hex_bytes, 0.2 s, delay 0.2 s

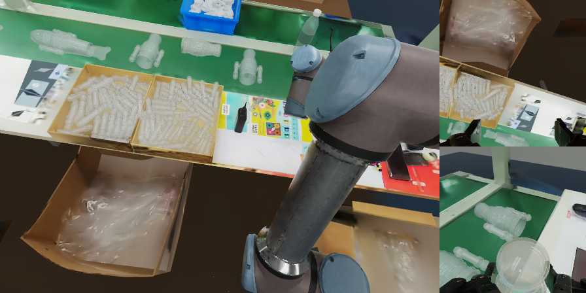R 497 627 618, 71 64 29, 39 -1 -92, 62. L -423 333 216, -12 87 47, -97 0 -23, 88. Camera 757, 9 87 49, 99 -11 0

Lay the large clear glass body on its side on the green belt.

81874D6BE7FC687898C19800800800800800800000
